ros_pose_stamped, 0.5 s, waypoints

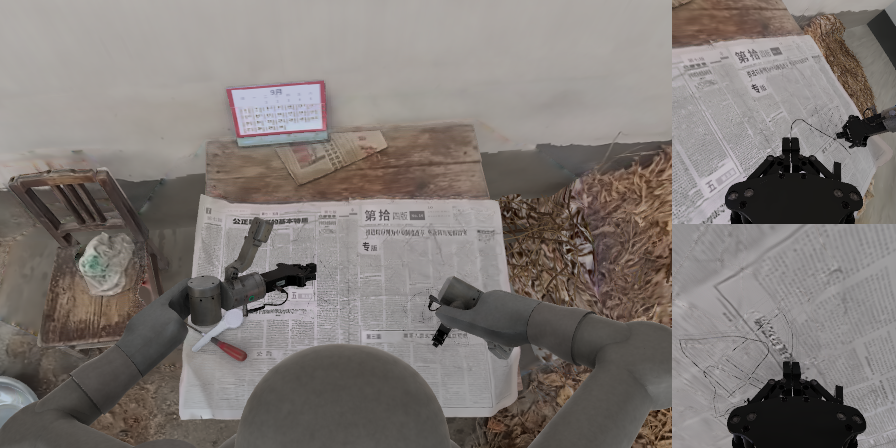R 364 -227 18, -1 0 -100, -86 51 1, 1. L 457 77 175, 48 -73 -48, -50 -68 54, 1. Camera 19 -3 1293, 44 2 -90, 3 -100 -1
right_pose: {position: {x: 0.3642, y: -0.2270, z: 0.0183}, orientation: {x: 0.495, y: -0.869, z: -0.002, w: 0.004}}
right_gripper: {position: 0.0008}
left_pose: {position: {x: 0.4565, y: 0.0765, z: 0.1747}, orientation: {x: 0.849, y: -0.142, z: 0.344, w: 0.375}}
left_gripper: {position: 0.0008}

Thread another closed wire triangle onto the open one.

right_pose: {position: {x: 0.3669, y: -0.2271, z: 0.0543}, orientation: {x: 0.495, y: -0.869, z: 0.000, w: 0.001}}
right_gripper: {position: 0.0000}
left_gripper: {position: 0.0000}
